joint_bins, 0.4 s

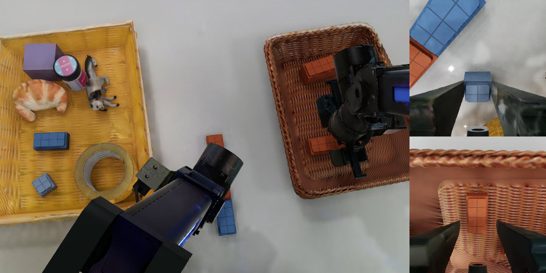R joints -10 131 65 -23 -1 87, 342 -293 58, 0 1 -100, 100 -8 0, 47. L joints -48 146 79 -21 -10 -83, 295 -6 18, 12 11 -99, -61 79 1, 31. Camera 210 -22 802, 25 -6 -97, -24 -97 0

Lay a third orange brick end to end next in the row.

128 128 128 128 128 128 143 128 127 128 129 129 128 0
